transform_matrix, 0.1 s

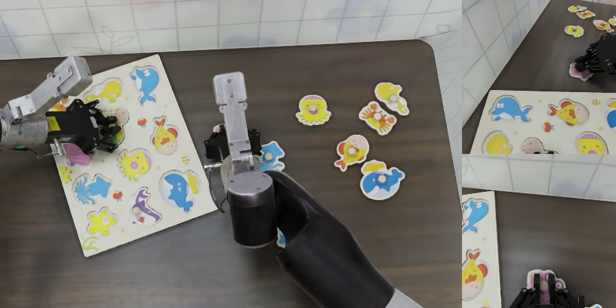R 528 -3 23, 71 6 -70, 8 -100 0, 11. L 554 190 23, 24 -67 -70, -94 -34 0, 11. Camera 163 23 978, 32 -3 -95, -8 -100 0
right matrix: 0.701 0.085 0.708 0.528 0.057 -0.996 0.063 -0.003 0.710 -0.003 -0.704 0.023; gripper: 0.011
left matrix: 0.238 -0.940 0.243 0.554 -0.662 -0.340 -0.668 0.190 0.711 -0.002 -0.703 0.023; gripper: 0.011

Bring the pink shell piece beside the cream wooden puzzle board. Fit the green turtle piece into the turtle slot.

right matrix: 0.707 0.087 0.702 0.526 0.063 -0.996 0.060 -0.004 0.704 0.002 -0.710 0.021; gripper: 0.025
left matrix: 0.233 -0.943 0.239 0.554 -0.664 -0.334 -0.670 0.191 0.711 -0.003 -0.703 0.022; gripper: 0.025
